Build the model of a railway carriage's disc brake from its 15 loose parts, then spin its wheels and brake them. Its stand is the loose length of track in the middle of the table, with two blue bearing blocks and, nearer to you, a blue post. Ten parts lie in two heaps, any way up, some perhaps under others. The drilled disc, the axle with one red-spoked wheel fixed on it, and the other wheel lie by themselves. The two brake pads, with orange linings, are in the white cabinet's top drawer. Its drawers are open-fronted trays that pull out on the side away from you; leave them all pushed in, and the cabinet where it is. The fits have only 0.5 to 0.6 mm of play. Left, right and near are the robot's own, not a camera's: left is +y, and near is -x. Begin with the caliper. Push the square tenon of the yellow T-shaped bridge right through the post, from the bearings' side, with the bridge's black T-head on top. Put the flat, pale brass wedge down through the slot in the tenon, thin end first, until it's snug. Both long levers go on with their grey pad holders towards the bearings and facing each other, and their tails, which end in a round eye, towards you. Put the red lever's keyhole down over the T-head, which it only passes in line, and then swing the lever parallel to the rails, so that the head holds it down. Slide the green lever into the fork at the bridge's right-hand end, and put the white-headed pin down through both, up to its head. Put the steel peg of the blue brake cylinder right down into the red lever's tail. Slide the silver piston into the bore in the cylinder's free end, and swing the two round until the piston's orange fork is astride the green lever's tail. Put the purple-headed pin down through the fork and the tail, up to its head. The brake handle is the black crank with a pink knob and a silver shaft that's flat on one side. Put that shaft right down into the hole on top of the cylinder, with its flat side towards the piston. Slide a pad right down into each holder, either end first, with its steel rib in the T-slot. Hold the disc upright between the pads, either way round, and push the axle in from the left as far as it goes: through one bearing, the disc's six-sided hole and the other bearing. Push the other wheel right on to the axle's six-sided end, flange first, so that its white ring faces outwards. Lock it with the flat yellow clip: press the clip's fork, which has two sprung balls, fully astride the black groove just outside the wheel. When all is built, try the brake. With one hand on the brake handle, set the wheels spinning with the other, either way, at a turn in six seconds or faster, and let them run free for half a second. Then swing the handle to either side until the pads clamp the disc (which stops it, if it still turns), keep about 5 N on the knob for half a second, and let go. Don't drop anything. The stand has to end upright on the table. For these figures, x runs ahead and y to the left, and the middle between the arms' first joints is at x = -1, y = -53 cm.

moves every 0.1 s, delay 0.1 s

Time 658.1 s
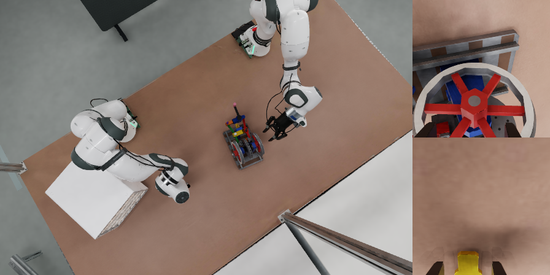C580 R443864263470585543419501441042e399715277 L583828306447569451542471414059e582709424

R498506503497503500500
R499505502497503500500
R499505502497502500500
R499505502497502500500
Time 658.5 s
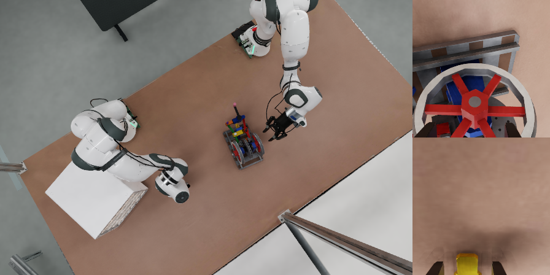C580 R443865263471586542419501442042e399715277 L583828306447570451542471414059e582709424

R499504503497502500500
R499502502
hold
R499498499
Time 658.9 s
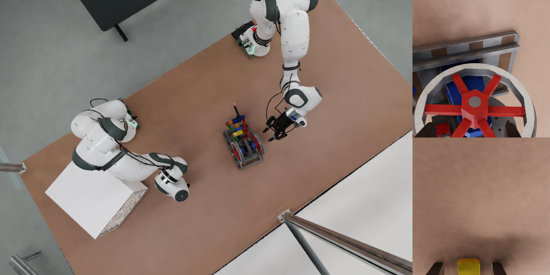C580 R443866264471586541418500443042e399715277 L583828306447570451542471414059e582709424

R499497499
R499497499
R499497499
R499497499
R499497499
R499497500
R499498500
R499498501
